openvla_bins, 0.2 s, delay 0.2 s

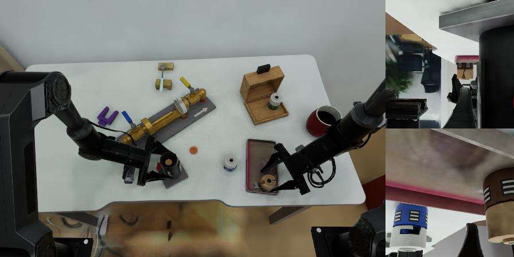R 222 145 680, -61 56 56, 34 82 -46, 55. L -70 111 704, 90 30 33, 11 -87 49, 64. Camera 728, -3 -48 -87

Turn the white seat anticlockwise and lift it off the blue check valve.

131 114 112 129 129 128 147 112 117 118 130 127 127 168
